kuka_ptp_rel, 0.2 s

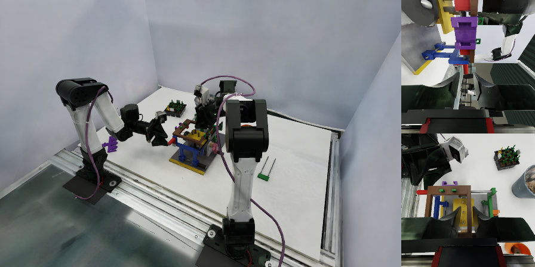R joints 28 107 84 -26 -50 -41, 347 14 154, 0 87 -49, 100 -1 -2, 30. L joints -9 95 15 73 70 -82, 215 97 131, 19 -98 -4, 0 -4 100, 39. Camera -290 -340 692, 68 37 -63, 47 -88 -1

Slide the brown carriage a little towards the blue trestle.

R: GRIP(30.8)
L: PTP_REL {A1 1.36, A2 -0.59, A3 -0.01, A4 -0.93, A5 0.58, A6 0.43}
L: GRIP(39.2)
